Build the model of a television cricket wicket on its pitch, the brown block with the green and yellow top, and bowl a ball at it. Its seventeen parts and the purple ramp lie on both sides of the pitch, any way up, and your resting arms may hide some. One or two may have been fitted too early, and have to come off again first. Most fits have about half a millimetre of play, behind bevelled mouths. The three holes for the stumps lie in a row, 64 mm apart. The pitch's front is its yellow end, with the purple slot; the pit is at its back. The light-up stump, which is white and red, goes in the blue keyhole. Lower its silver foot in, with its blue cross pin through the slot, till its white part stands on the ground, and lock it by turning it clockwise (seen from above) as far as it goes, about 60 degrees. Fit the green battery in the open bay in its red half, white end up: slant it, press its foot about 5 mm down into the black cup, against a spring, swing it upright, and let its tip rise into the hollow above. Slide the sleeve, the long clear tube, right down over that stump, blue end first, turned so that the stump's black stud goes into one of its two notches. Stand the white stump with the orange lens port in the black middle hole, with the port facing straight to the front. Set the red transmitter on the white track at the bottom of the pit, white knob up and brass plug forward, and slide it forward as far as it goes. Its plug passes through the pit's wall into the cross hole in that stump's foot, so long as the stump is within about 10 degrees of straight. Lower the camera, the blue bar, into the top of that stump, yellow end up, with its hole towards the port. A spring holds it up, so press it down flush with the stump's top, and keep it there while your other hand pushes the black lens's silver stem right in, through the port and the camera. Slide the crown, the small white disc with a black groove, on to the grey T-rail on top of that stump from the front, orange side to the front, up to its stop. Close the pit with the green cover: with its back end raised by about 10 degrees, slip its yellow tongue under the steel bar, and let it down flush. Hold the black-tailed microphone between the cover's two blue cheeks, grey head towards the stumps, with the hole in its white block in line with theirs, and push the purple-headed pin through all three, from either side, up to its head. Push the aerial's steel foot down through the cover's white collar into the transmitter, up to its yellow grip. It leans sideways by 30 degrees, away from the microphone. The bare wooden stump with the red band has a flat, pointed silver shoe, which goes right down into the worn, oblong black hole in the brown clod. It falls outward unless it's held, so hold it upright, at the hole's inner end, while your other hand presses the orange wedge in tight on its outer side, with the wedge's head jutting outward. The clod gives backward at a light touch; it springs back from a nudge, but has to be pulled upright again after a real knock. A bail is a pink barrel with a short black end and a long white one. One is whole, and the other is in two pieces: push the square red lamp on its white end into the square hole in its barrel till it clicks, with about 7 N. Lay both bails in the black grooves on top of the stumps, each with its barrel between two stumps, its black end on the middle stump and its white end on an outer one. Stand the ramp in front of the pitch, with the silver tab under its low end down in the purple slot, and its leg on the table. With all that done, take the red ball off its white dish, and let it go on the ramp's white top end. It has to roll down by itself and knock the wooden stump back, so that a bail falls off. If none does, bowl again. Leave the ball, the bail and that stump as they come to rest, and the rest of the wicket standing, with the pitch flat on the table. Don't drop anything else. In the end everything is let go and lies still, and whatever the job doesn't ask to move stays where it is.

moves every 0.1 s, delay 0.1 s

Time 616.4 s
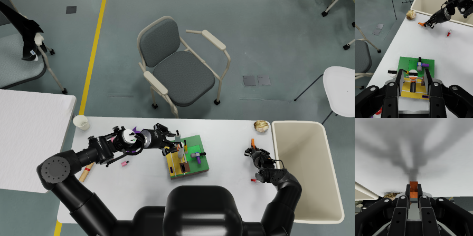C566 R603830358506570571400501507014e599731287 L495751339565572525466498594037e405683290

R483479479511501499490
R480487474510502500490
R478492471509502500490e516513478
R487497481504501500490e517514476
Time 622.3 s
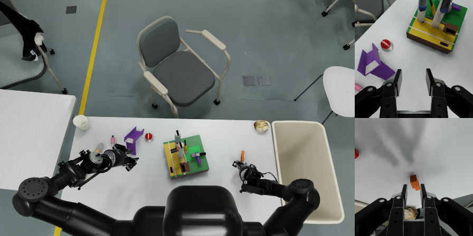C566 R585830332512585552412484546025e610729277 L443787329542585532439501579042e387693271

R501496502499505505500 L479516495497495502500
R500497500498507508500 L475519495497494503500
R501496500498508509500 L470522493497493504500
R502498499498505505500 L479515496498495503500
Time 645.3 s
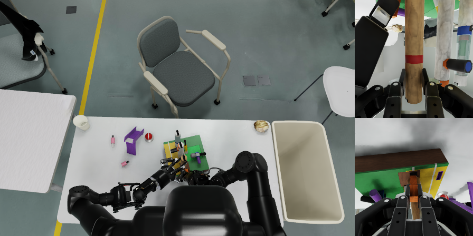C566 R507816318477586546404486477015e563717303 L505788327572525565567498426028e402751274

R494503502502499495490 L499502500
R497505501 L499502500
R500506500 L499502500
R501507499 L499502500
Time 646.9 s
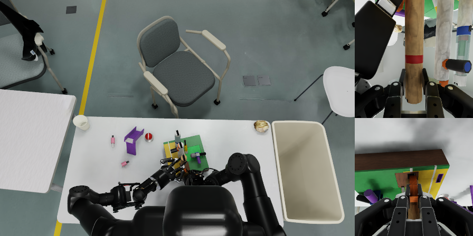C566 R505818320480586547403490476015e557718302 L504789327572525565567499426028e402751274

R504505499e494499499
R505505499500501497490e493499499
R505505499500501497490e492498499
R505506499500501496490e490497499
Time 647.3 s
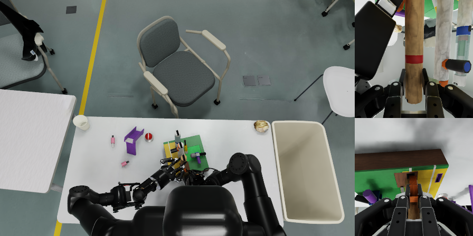C566 R505818320478585547404489476015e558719302 L504789327572525565567499426028e402751274

R506506499500502496490e488496499
R507508500500502495490e486497499
R502506500501500497490e490499499
R501504500
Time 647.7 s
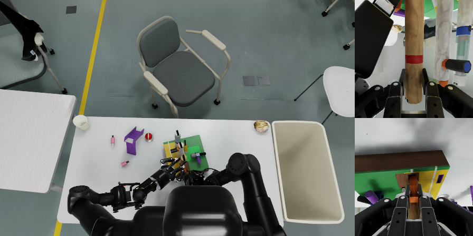C566 R505817319478586547404489476015e557718302 L504789327572525565567499426028e402751274

R504509501501501496490e490501498
R500504499
R501508500500500497490e492502498
R500504498
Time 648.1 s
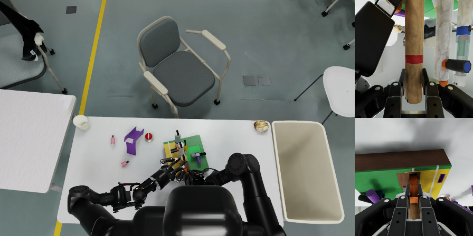C566 R506819320481586548403492477015e557718302 L504789327572525565567499426028e402751274

R500501498
hold
hold
R499498498499500501490
R499496498499500503490
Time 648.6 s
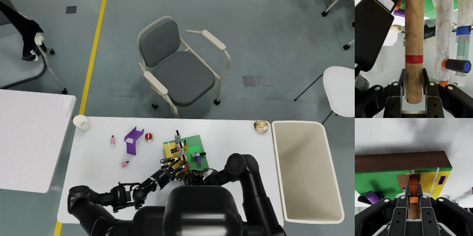C566 R506819319481586547403492477015e557718302 L504789327572525565567499426028e402751274

R501497499
R503499500e497493501
R504500500e493491501
R504500501
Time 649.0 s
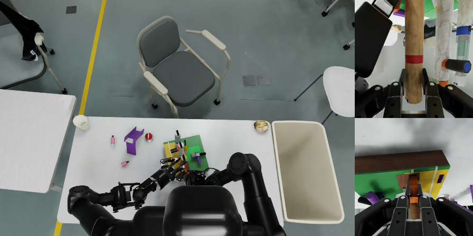C566 R506818319479586547403489477015e558718303 L504789327572525565567499426028e402751274

R502503501
R501505501500500498490
R501505501
R501505500
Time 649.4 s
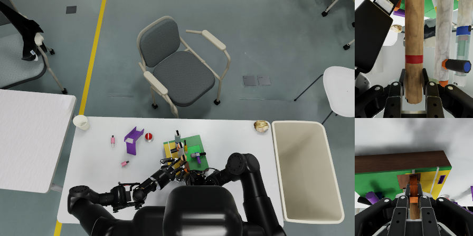C566 R506819320479586547403490476015e557717302 L504789327572525565567499426028e402751274

R502504500
R502503499
R502502499
R502501500
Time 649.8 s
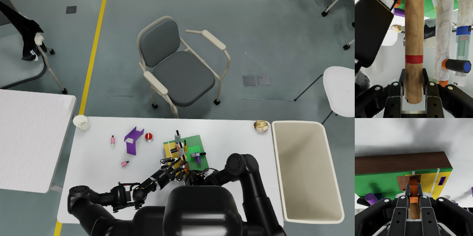C566 R506820320480586547403490476015e556719302 L504789327572525565567499426028e402751274

R502501500
R502501500
R502501500
R502501500
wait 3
R501503500
R500505500501500499490
R500506500
R500508500500501499490
R500508500
R500507499499501498490
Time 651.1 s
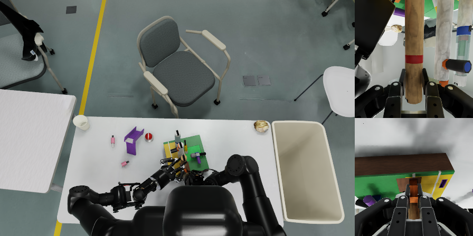C566 R506822320481586548403492476015e557721301 L505789327572525565567499426028e402751274

R501507498
R501506497
R502506497
R503507496
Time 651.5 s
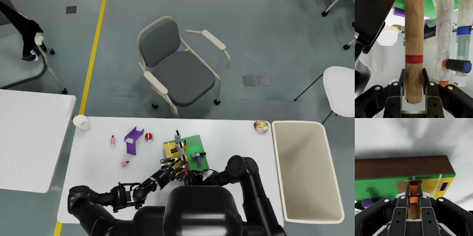C566 R505823320481586547403492475015e557723301 L505789327572525565567499426028e402751274

R503506496
R502505496
R502505496
R503505496
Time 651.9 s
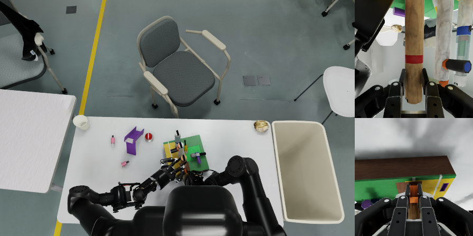C566 R505824320481586548403492475015e558724301 L504789327572525565567499426028e402751274

R503504496
R502504496
R502504496
R503504496
R503504496
R502504496
R502504496
R503504496
R503504496
R502502498499500500490 L499501500500500501514
R501500499 L499501500500500501510
R502501499499500500514 L491497491500500500508
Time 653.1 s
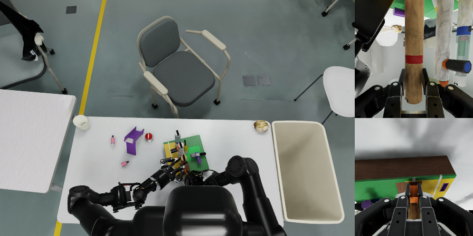C566 R506824320480586548403492476015e558724301 L504790327572527565567499426033e401750273

R501501499499500500511 L483488485
R502490493499500500508 L477490482499500502500
R502478488 L474491483497501505500
R504478489497503504500 L470496490494502509500
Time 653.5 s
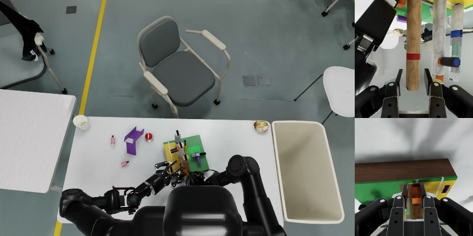C566 R508821317481587546403492476024e559721302 L496788319571532563566499425037e395744270

R508483491494507507500 L465503497492502512500
R506490496496507506500 L475498503496501508500
R511496496496507506500e515493502 L476500506497501508500
R516500492493508508500e522495501 L472505507495502509500
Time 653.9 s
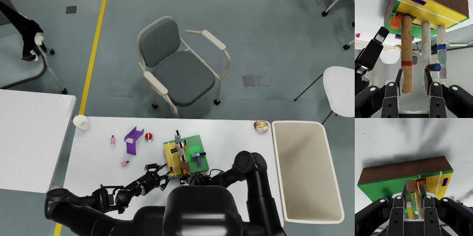C566 R511817314479589542402484485024e564717303 L486791317567548557565500424037e388734269

R519500495494508506500 L472503509496502509500
R522502495494509506500 L472504510495502509500
R526504492493510507500 L470506511494502510500
R526504493494510506500 L472505513496501509500
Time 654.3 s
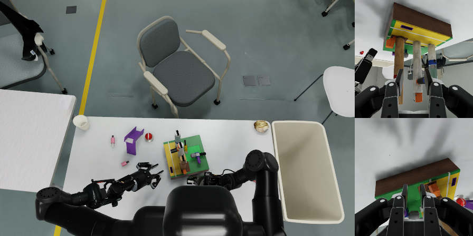C566 R521819310475590535404473501024e576716302 L472797319559565547562501421037e385725269

R526504494494509505500 L474505512497502509500
R528504494493510505500 L472507511495502510500
R529504495494510505500 L472506513495502509500
R529503496495510505500 L473507514495502509500
